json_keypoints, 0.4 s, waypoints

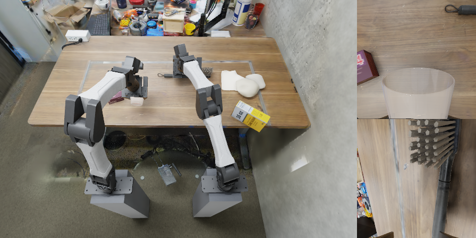R 640 -34 75, 66 2 -75, -75 2 -66, 69. L 399 152 102, 47 -1 -88, -3 -100 0, 67. Camera -185 -34 861, 52 -2 -85, -2 -100 1
{"right": {"points": [560.5, -36.3, 164.2, 673.3, -34.3, 104.0, 607.0, -32.7, 45.1]}, "left": {"points": [342.0, 153.6, 207.6, 397.4, 108.2, 101.8, 399.9, 195.6, 101.8]}}

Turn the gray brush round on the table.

{"right": {"points": [560.8, -36.4, 121.9, 669.5, -35.8, 54.6, 600.2, -35.4, 0.3]}, "left": {"points": [342.0, 153.6, 207.6, 398.0, 128.5, 101.8, 399.3, 175.3, 101.8]}}
